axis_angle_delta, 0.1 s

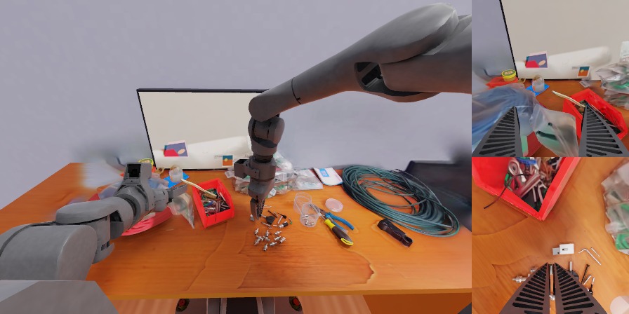R 246 -60 49, 0 0 -100, 82 -58 0, 7. L 252 247 171, 88 -1 -48, 0 -100 1, 119. Base. Camera -240 24 575, 86 -1 -50, -1 -100 1

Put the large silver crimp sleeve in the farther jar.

right position: 0.9 -2.9 1.5; rotation: -0.16 0.07 0.98 2.5; gripper: 0.2
left position: 0.0 0.0 0.0
base: 0.0 0.0 0.0
